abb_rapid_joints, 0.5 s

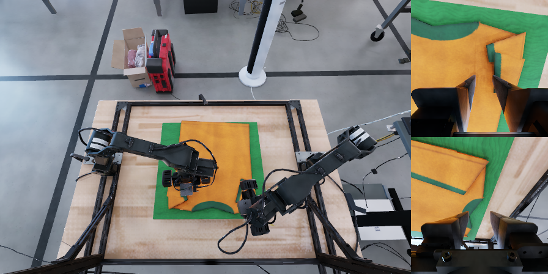R joints 33 94 72 -44 11 22, -186 -121 145, -6 44 -89, -99 -16 -1, 36. L joints -9 114 94 -69 10 77, -84 89 109, -17 2 -98, -8 100 3, 31. Camera -259 9 931, 42 1 -91, 0 -100 -1
T_ROB_R: MoveAbsJ [33.4,94.2,72.3,-43.9,11.0,21.5], vmax, fine, tool0;
T_ROB_R: g_MoveTo 35.9;
T_ROB_L: MoveAbsJ [-8.7,114.3,93.8,-69.3,10.2,76.5], vmax, fine, tool0;
T_ROB_L: g_MoveTo 31.0;

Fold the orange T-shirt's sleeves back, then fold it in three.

T_ROB_R: g_MoveTo 36.4;
T_ROB_L: MoveAbsJ [-8.5,115.6,93.6,-67.9,10.6,76.6], vmax, fine, tool0;
T_ROB_L: g_MoveTo 32.1;
